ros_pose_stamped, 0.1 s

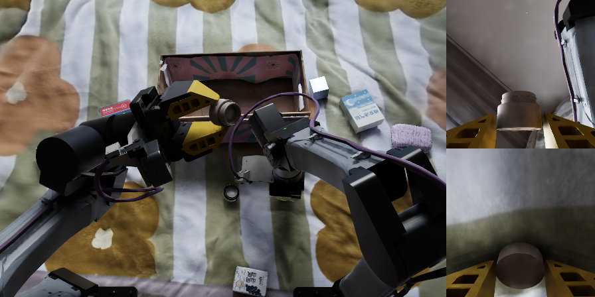R 251 -154 36, 5 -16 -99, 99 -10 6, 33. L 217 0 423, 4 -93 38, -57 -33 -75, 32. Camera -8 -4 865, 38 -1 -93, 0 -100 1
right_pose: {position: {x: 0.2510, y: -0.1542, z: 0.0362}, orientation: {x: 0.742, y: 0.666, z: -0.036, w: 0.074}}
right_gripper: {position: 0.0325}
left_pose: {position: {x: 0.2169, y: 0.0001, z: 0.4234}, orientation: {x: 0.182, y: -0.527, z: 0.794, w: 0.240}}
left_gripper: {position: 0.0323}

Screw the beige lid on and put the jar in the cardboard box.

right_pose: {position: {x: 0.2517, y: -0.1531, z: 0.0517}, orientation: {x: 0.742, y: 0.666, z: -0.034, w: 0.075}}
right_gripper: {position: 0.0260}
left_pose: {position: {x: 0.2170, y: 0.0001, z: 0.4233}, orientation: {x: 0.182, y: -0.527, z: 0.794, w: 0.240}}
left_gripper: {position: 0.0000}
